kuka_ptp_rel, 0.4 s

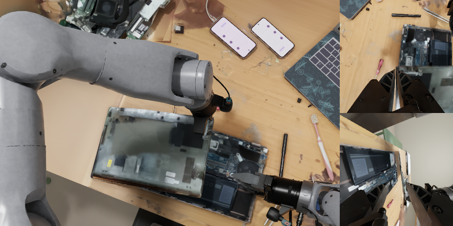R joints -14 -25 -43 -96 -56 -32 -40, 258 -111 117, -4 93 -37, 10 37 92, 35. L joints -7 -64 38 -95 -78 36 -14, 387 11 106, 5 -30 -95, -98 -19 1, 2. Camera 147 28 997, 23 9 -97, 36 -93 0

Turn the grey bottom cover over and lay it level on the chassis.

R: PTP_REL {A1 -0.68, A2 -1.70, A3 0.49, A4 2.29, A5 -3.73, A6 0.97, A7 -4.69}
R: GRIP(36.0)
L: PTP_REL {A1 -0.13, A2 -1.17, A3 -0.18, A4 -1.12, A5 0.55, A6 0.00, A7 0.03}
L: GRIP(0.0)
